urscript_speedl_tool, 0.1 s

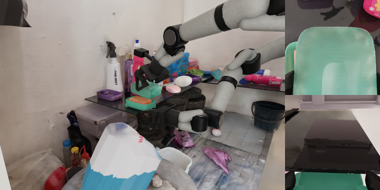R 25 291 709, -77 0 63, -63 0 -77, 71. L 11 204 753, -38 78 50, 72 -8 69, 77. Camera 574, 0 31 95, 100 0 0

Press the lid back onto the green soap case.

speedl(in_tool([0.000, 0.000, 0.000, 0.00, 0.00, 0.00]), a=5) # right
rq_move(70) # right
speedl(in_tool([-0.009, -0.041, -0.010, 0.03, -0.01, -0.07]), a=5) # left
rq_move(83) # left
